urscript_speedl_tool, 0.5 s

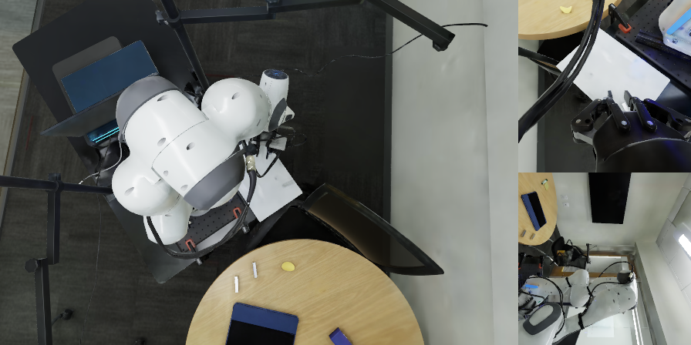R 7 1008 187, -10 85 -52, -97 3 24, 33. Camera 1067, -1 99 12, 100 1 0

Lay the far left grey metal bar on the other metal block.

speedl(in_tool([-0.068, 0.031, -0.034, 0.22, -0.04, -0.37]), a=5)
rq_move(160)
